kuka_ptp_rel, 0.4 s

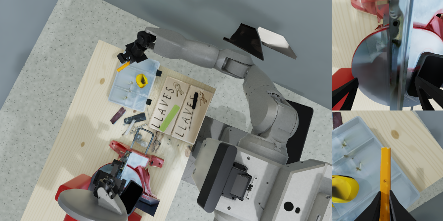R joints -12 -34 8 89 17 -36 71, 606 -298 121, 30 48 -83, 84 -55 -1, 13. L joints 34 61 -54 -115 -28 46 85, 460 261 176, 4 3 -100, -100 2 -4, 89. Camera 318 -71 1494, 2 -5 -100, -93 -38 0

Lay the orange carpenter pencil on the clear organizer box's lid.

R: PTP_REL {A1 -0.39, A2 1.04, A3 0.52, A4 -3.46, A5 0.09, A6 2.70, A7 -1.51}
R: GRIP(0.0)
